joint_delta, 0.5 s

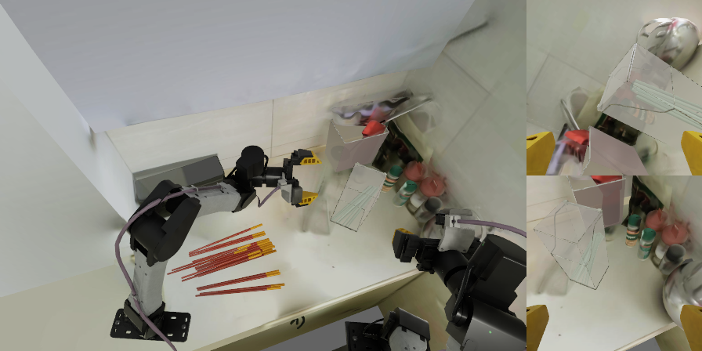R joints -24 29 58 -63 -19 -12, 175 -325 280, 84 0 -54, -1 -100 -1, 94. L joints -36 118 71 47 53 57, 353 -105 211, 2 -100 0, -54 -1 -84, 91. Camera -98 12 875, 56 3 -83, 6 -100 0

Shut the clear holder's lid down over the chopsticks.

L508501497504500510500
